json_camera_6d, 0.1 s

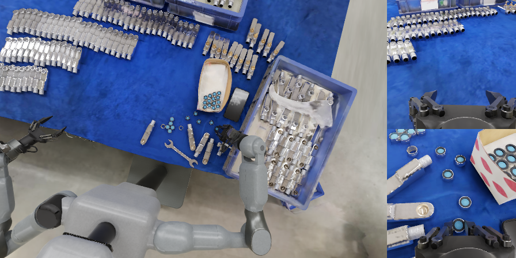R 126 -1 1042, -38 -23 89, 53 -85 1, 23. L -665 -34 934, 51 -61 61, 80 60 -6, 89. Camera 1053, 0 -4 -100
{"right": {"position": [0.126, -0.001, 1.042], "rotation": [-0.758, -0.473, -0.449, 0.527, -0.850, 0.006], "gripper": 0.023}, "left": {"position": [-0.665, -0.034, 0.934], "rotation": [0.331, -0.511, -0.794, 0.797, 0.602, -0.055], "gripper": 0.089}}

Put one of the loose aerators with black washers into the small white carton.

{"right": {"position": [0.126, -0.001, 1.040], "rotation": [-0.758, -0.473, -0.449, 0.527, -0.850, 0.005], "gripper": 0.000}, "left": {"position": [-0.665, -0.034, 0.934], "rotation": [0.331, -0.511, -0.794, 0.797, 0.602, -0.055], "gripper": 0.089}}
